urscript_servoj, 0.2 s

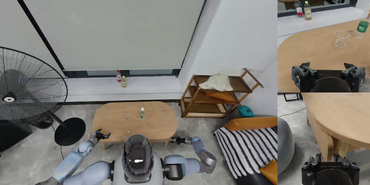R joints -48 31 -18 49 39 38 -62, 337 -393 -88, 26 76 -59, 95 -32 0, 37. L joints -41 21 103 -130 -65 16 -1, 377 303 160, 70 -32 -64, -42 -91 0, 102. Camera -84 5 1325, 63 -3 -77, -4 -100 1
servoj([-0.8406, 0.5347, -0.3082, 0.8522, 0.6762, 0.6617, -1.0782]) # right
rq_move(165) # right
servoj([-0.7121, 0.3661, 1.7977, -2.2608, -1.1332, 0.2793, -0.0165]) # left
rq_move(2) # left

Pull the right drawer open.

servoj([-0.8353, 0.5485, -0.3003, 0.8386, 0.6740, 0.6638, -1.0965]) # right
rq_move(235) # right
rq_move(1) # left
